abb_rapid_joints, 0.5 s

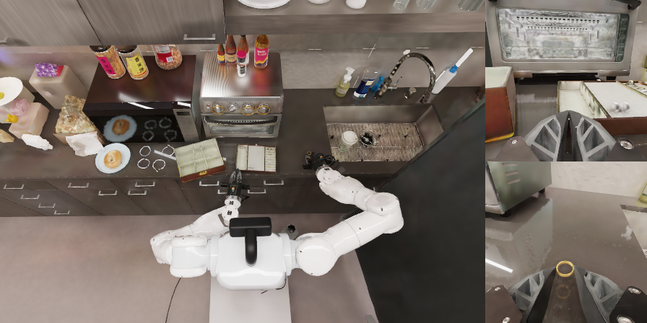R joints 20 -24 -63 -97 97 -17 -12, 551 -339 36, 86 16 -48, 21 -98 5, 21. L joints 75 -55 -23 -105 -31 -9 55, 462 48 29, 99 -13 -6, -13 -99 0, 0. Camera -128 20 1253, 47 0 -88, -1 -100 -1
T_ROB_R: MoveAbsJ [20.3,-24.3,-63.3,-97.1,97.3,-17.0,-11.8], vmax, fine, tool0;
T_ROB_R: g_MoveTo 21.0;
T_ROB_L: MoveAbsJ [74.6,-54.9,-23.3,-105.5,-31.0,-9.0,54.8], vmax, fine, tool0;
T_ROB_L: g_MoveTo 0.0;

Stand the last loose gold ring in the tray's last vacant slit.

T_ROB_R: MoveAbsJ [41.0,-36.2,-77.3,-109.6,65.1,7.9,-16.3], vmax, fine, tool0;
T_ROB_R: g_MoveTo 14.6;
